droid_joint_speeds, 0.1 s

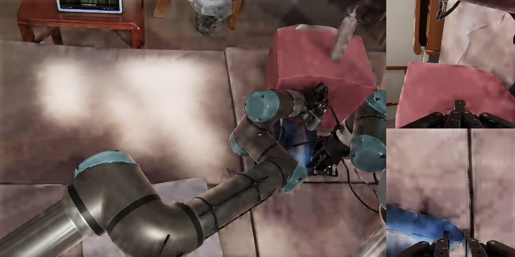R joints 62 -70 115 -131 -82 -115, 524 -444 32, 0 16 -99, -100 5 1, 21. L joints 34 -11 25 -171 -96 -88, 690 -475 152, 42 -82 -38, -18 34 -92, 0. Camera 47 31 868, 59 -12 -80, -5 -99 11

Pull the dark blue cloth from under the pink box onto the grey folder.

[0.00, 0.00, 0.00, 0.00, 0.00, 0.00, 1.00, 0.00, 0.00, 0.00, 0.00, 0.00, 0.00, 1.00]
